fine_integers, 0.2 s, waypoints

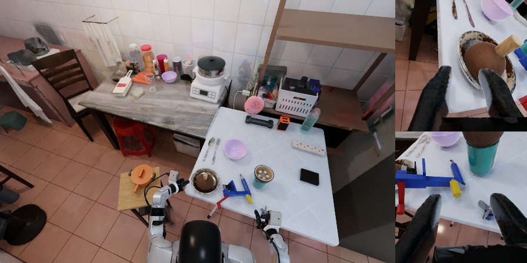R 204 -282 141, 90 9 -43, 0 -98 -19, 52. L 380 95 73, 65 -60 -48, -39 -80 46, 31. Camera -66 -7 1034, 65 4 -76, 4 -100 -2
20375,-28243,14090,-25183,1502,-15775,5248,37960,9510,7339,22612,-2187,10774,3066

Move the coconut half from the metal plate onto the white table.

20937,-28224,17070,-25619,1225,-15934,5200,39686,8345,5851,23656,-1939,9007,3008
